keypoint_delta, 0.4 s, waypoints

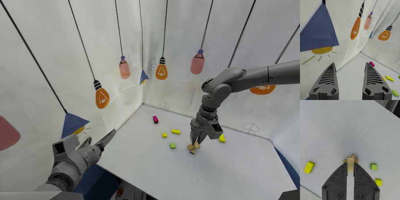R 257 524 363, 0 100 0, -99 -1 -13, 26. L -235 417 328, 0 38 93, 95 -30 12, 119. Base. Camera 588, 0 55 84, 100 1 0

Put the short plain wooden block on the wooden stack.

R500507500487499501512499504 L500500500 B500500500
